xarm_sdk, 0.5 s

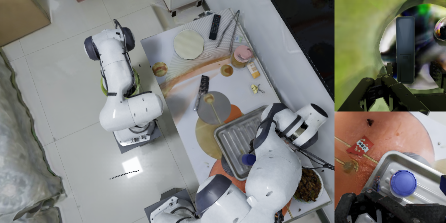R 425 -142 179, -50 -29 -82, -50 87 0, 88. L -15 620 -349, -8 -16 -98, -20 97 -14, 58. Camera 53 30 1194, 9 19 -98, 91 -42 0
right.set_servo_cartesian([425.1, -141.9, 178.5, -179.9, -35.2, -150.1])
right.set_gripper_position(850)
left.set_servo_cartesian([-14.8, 619.9, -349.4, -171.9, -6.1, -169.1])
left.set_gripper_position(563)

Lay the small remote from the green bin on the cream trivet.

right.set_servo_cartesian([425.0, -142.0, 178.5, -179.9, -35.2, -150.0])
right.set_gripper_position(846)
left.set_servo_cartesian([-19.0, 616.1, -380.1, -172.0, -5.9, -169.0])
left.set_gripper_position(558)
